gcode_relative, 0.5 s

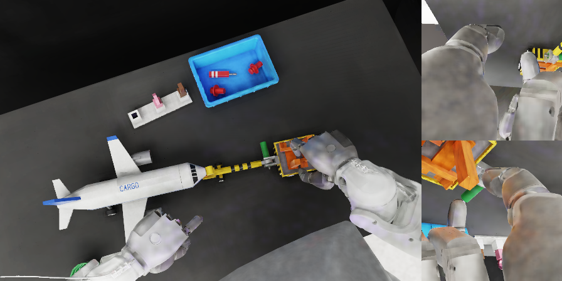R 314 -177 108, 5 13 -99, -99 17 -3, 28, tips -43 -80 195, -38 -114 195, -19 -80 96, 0 -82 92, 20 -87 81. L 253 108 136, -1 -34 -94, 71 -67 23, 26, tips -43 83 195, -40 115 196, -17 78 100, 1 80 93, 21 83 84. Camera 256 60 998, 19 -7 -98, -35 -94 0

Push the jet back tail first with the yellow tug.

T1 G91 G1 X-0.1 Y-3.9 Z3.5 A1.4 B-0.5 C0.3 S43.2
T1 M100 (thumb) -2.4 4.7 1.7
T1 M100 (index) -2.0 -5.6 1.7
T2 G91 G1 X0.0 Y0.0 Z0.0 A0.0 B0.0 C0.0 S28.6
